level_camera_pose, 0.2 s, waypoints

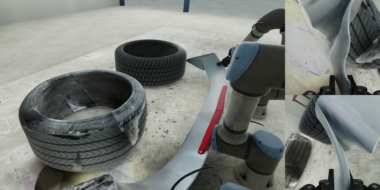R 622 640 1549, -94 31 -12, 20 82 54, 19. L 32 602 362, -46 44 77, 25 -77 59, 22. Camera 788, 0 51 86, 100 0 0
R656660637406531488520582554019 L508651341454544577525423559022

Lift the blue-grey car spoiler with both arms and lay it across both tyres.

R656659638406531488520581555000 L508650338453544576525424559000
